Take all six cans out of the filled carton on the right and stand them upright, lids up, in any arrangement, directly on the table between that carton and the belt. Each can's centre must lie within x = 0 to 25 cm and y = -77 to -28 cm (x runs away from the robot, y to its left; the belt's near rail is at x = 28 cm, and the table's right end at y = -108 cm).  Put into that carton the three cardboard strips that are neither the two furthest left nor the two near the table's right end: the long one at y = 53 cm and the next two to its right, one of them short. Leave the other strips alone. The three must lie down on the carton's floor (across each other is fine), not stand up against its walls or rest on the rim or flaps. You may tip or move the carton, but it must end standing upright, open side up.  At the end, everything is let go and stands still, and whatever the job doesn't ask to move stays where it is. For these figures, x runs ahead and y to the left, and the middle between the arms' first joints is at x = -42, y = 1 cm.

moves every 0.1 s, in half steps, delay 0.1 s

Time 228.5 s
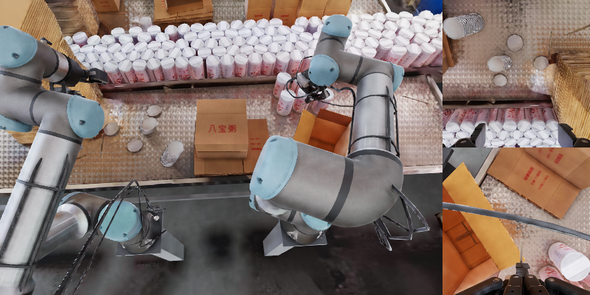C562 R578698401502600497448503585001 L395651390496587549400498496087

R546538286490588503498
R526542321492576504499
R512536368494558502499
R503526416496538502498
R499516452498522500499
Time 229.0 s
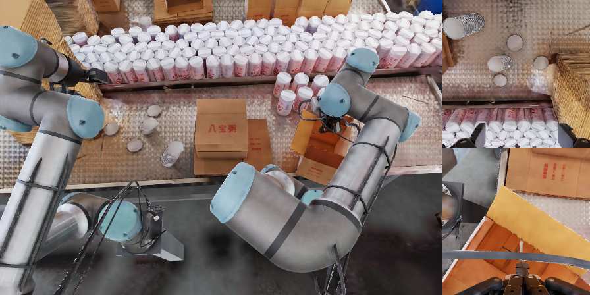C562 R585703371498600493490507599001 L395651390496587549400498496087

R499508474498512500498
R499504486
R498502492
R498502496
hold
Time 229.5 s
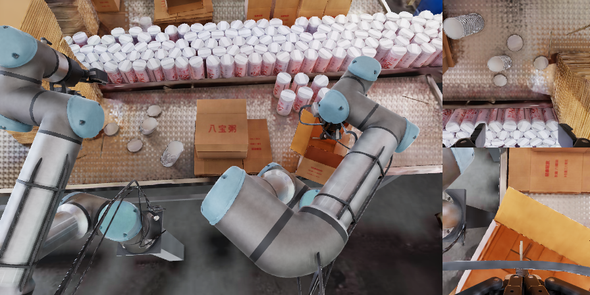C562 R585704368498600492495508600001 L395651390496587549400498496087

hold
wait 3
R504510504
R517536515
R531576526
R544620535
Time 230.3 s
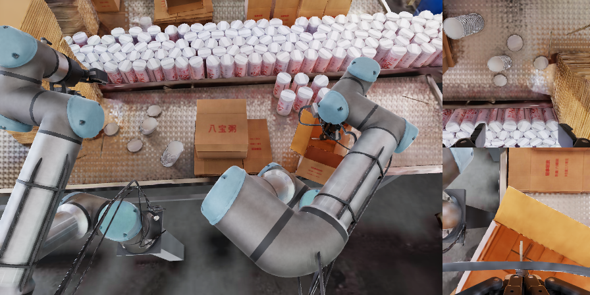C562 R586706368498600492495508600001 L395651390496587549400498496087

R550658537
R548684533
R539694520
R528686508
R514662497
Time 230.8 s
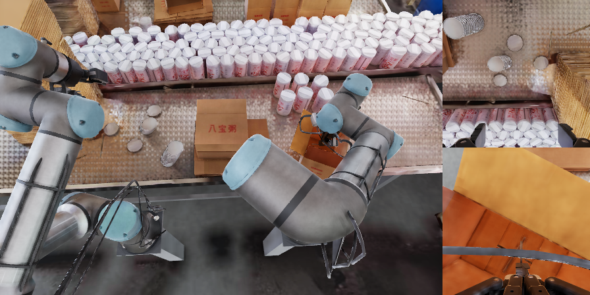C562 R593732374498600492495508600001 L395651390496587549400498496087

R506624492
R502582492
R500548494
R500524498
R502512498
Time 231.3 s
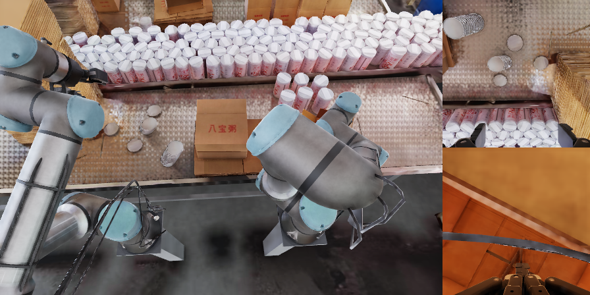C562 R594747373498600492495508600001 L395651390496587549400498496087

R502506500
hold
hold
hold
hold
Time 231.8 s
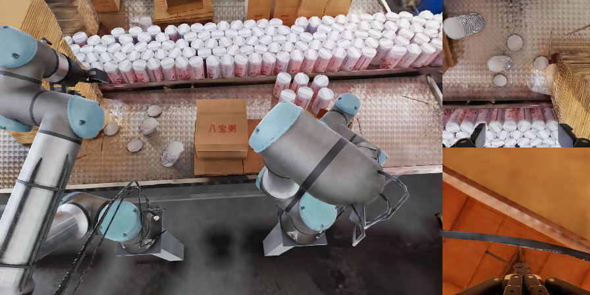C562 R594748373498600492495508600001 L395651390496587549400498496087

R500498500500500500540
R500498500500500500540
R500498500500500500540
R500498500500500500540
R500498502500500500535
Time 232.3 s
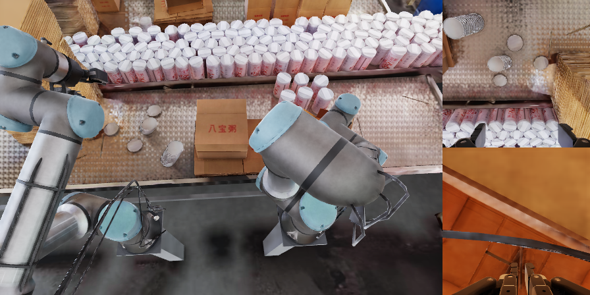C562 R594748373497600492495508600027 L395651390496587549400498496087

R500498502500500500521
R500498500500500500507
R500500500500500500507
hold
hold
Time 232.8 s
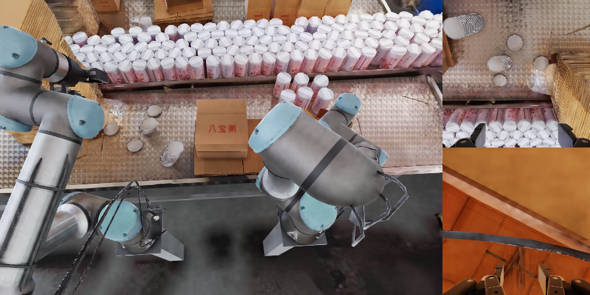C562 R594747373497600492495508600048 L395651390496587549400498496087

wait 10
L498490500
L492462498
L482420495
L471374490
L461332482
L452300469
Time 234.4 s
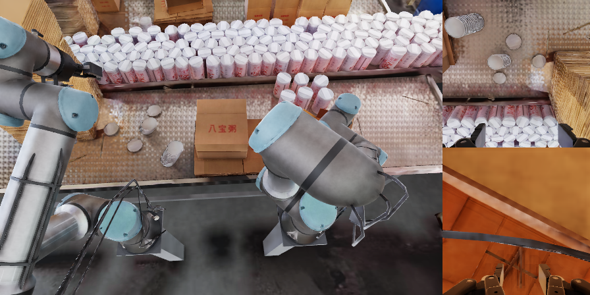C562 R594747373497600492495508600048 L393643390496587549400498496087

L446282457500500498500
L445278445
L446288437
L452310433
L460342436502500498500
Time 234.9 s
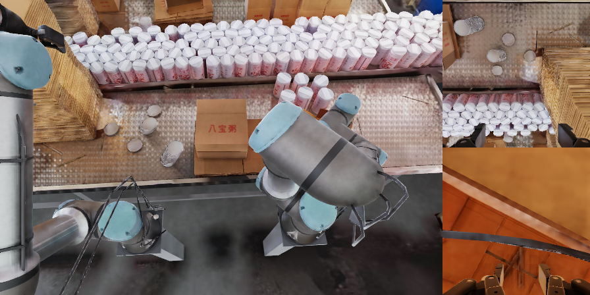C562 R594747373497600492495508600048 L384608383497587549400499495087

L471384448
L482424465
L491456479
L495478490
L498490496
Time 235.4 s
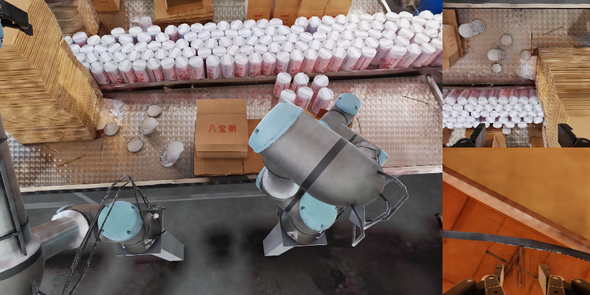C562 R594747373497600492495508600048 L381595377497587550400500495087

L498496498
hold
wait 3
R500490502
R502462508500496500500
R501422512500492498500
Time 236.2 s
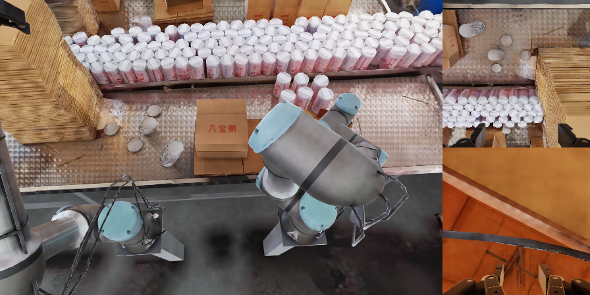C562 R594747373497600492495508600048 L381594376498587550400500495087

R497378512500488498500
R490338507500484498500
R478310497500482498500
R467302484500482498500
R459316474500484496500
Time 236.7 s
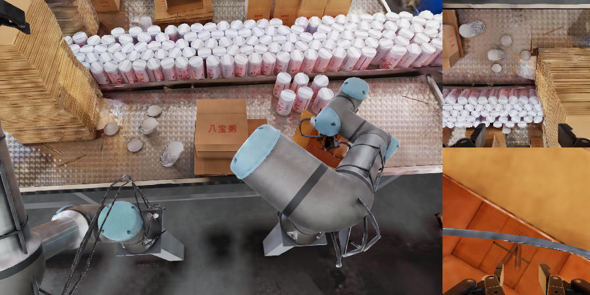C562 R593725374499600492488508599048 L381594376498587550400500495087

R462354472500486498500
R471402478500490498500
R481442485
R488470491
R494486496
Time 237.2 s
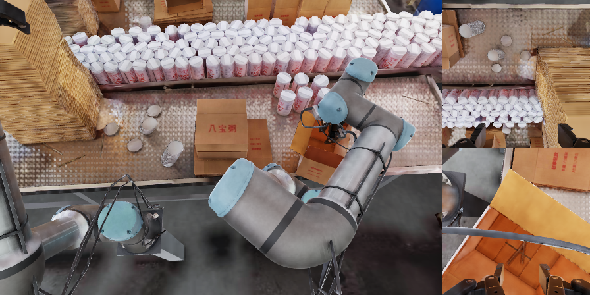C562 R588708371501600492482508598048 L381594376498587550400500495087

R498494498
hold
hold
R500498504
R497490518500496498500
R494480538500490498500
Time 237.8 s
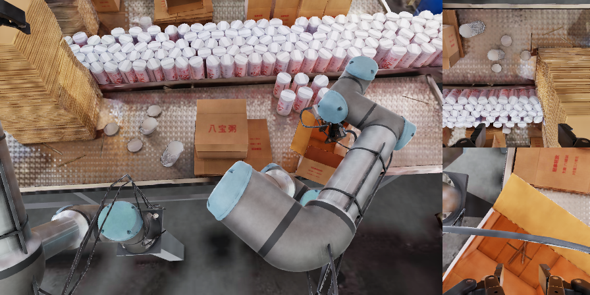C562 R588707371501600492481508598048 L381594376498587550400500495087

R488468565500482496500
R481456595500474496500
R467446628502466494500
R447438659502458494500
R417436690504452492500
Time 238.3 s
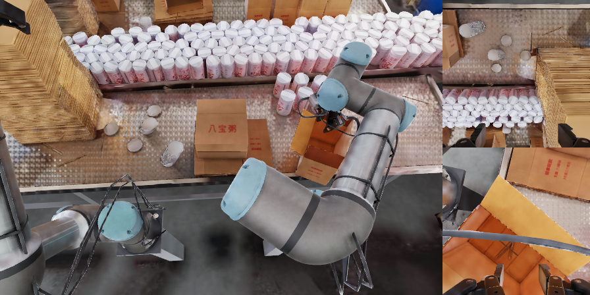C562 R585700384504600493470508595048 L381594376497587550400500495087

R384438714504446492500
R398456670504458494500
R363462684504454494500
R321472694506450492500
R347480656506460494500
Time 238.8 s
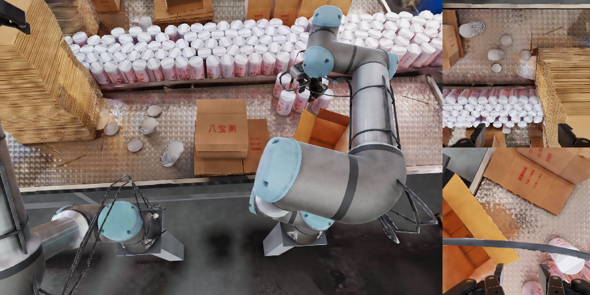C562 R571693409508600496449508586048 L381594376497587550400500495087

R294488671506452494500
R339496623506464496500
R278504636506456496500
R326506598504468496500
R255516608506458496500
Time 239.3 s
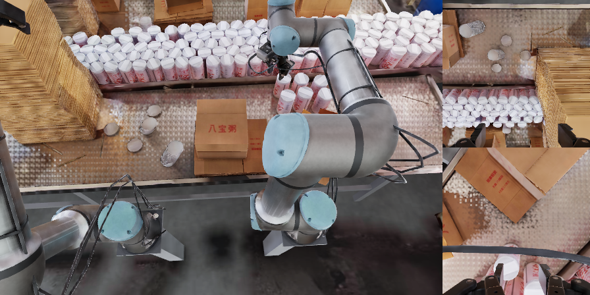C562 R541690434512599502429507571048 L381594376497587550400500495087

R305516579506468496500
R229530581508458496500
R286526558506468498500
R209542549508458498500
R272534531506468500500
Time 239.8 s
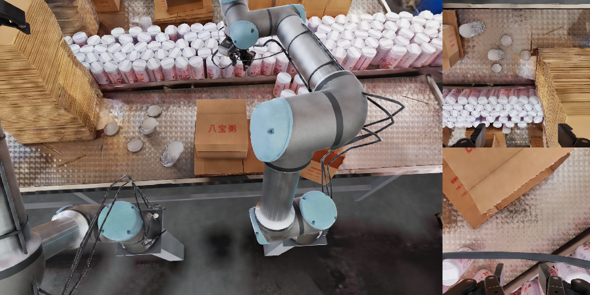C562 R507693446512599508417506556048 L381594376497587550400500495087

R195552513508458500500
R263544502506468500500
R191562474506458500500
R261550472506468500500
R197570437506460500500
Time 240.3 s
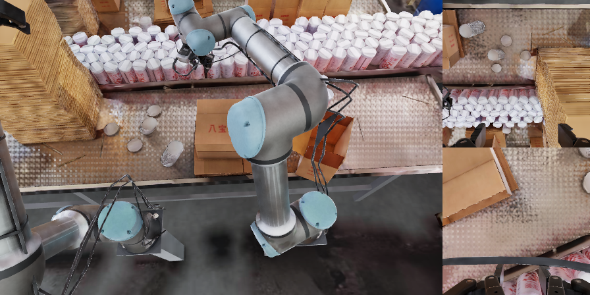C562 R466700447510599514408504538048 L381594376497587550400500495087

R269556445506470500500
R211576405506462500500
R280560421506472500500
R232580381506466500500
R297562402504474500500
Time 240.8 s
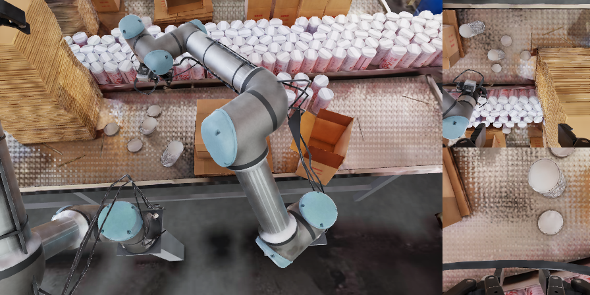C562 R427709437507598518402503522048 L381594376497587550400500495087

R259580362506468502500
R320562390504476502500
R292576354506470502500
R344560385504478502500
R324572356504474502500
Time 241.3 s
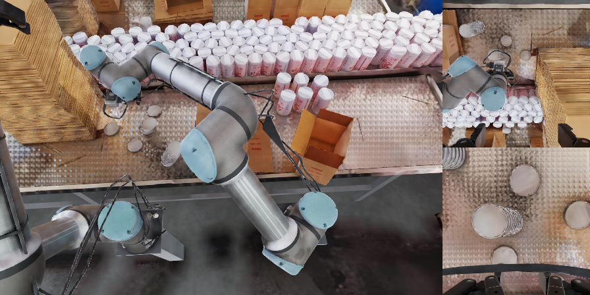C562 R396718418503598522400502507048 L381594376497587550400500495087

R321578336504474502500
R357564366504478502500
R364564360504478502500
R387558375502482502500
R412548397502486502500
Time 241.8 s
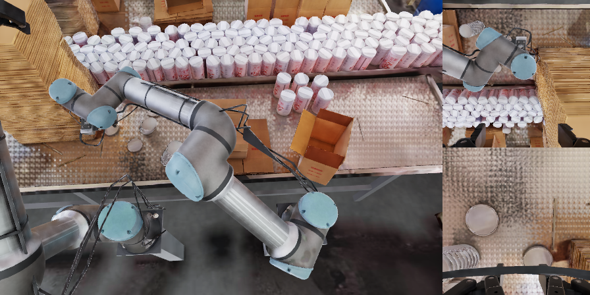C562 R373727397499597524400501494048 L381594376497587550400500495087

R440536428500490502500
R464524456
R481516477
R491510489
R494508496
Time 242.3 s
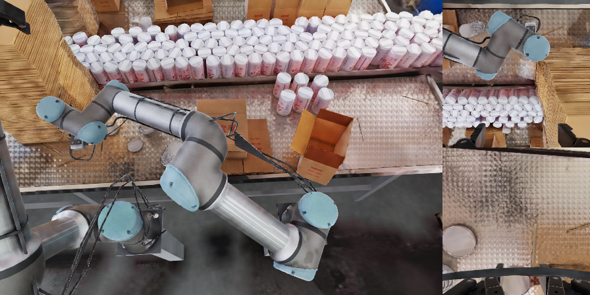C562 R366731388498597524400500490048 L381594376497587550400500495087

R496506498
R498504500
hold
hold
R488530505
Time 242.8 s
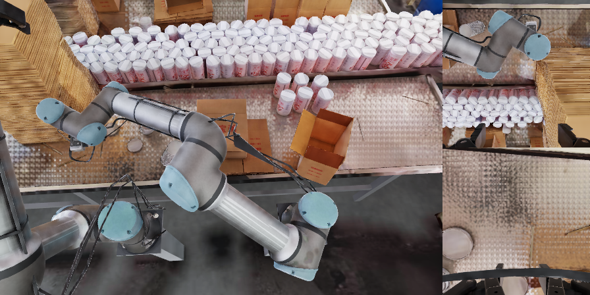C562 R365732388497597524401500490048 L381594376497587550400500495087

R465590510
R453620511
R459606510
R472576506
R484544503
